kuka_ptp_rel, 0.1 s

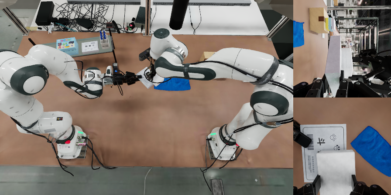R joints 67 4 -11 -110 1 115 15, 318 -44 301, -1 0 -100, 65 -76 -1, 59. L joints 4 7 -39 -150 -126 109 74, 330 54 264, 9 -100 0, 1 0 100, 25. Camera -204 25 1159, 40 -2 -91, 1 -100 2

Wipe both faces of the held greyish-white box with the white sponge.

R: PTP_REL {A1 0.00, A2 0.05, A3 0.01, A4 0.05, A5 0.04, A6 0.00, A7 0.00}
R: GRIP(20.0)
L: GRIP(0.1)
